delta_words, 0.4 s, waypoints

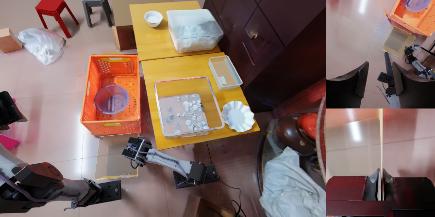R -91 1241 199, -14 86 49, 99 14 3, 6. L -475 565 195, -21 91 36, 86 -1 51, 54. Camera 844, 7 90 42, 100 -8 0

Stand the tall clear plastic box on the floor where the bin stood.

R near 1 tipright 1 open 33 L left 1 tipaway 0 open 1
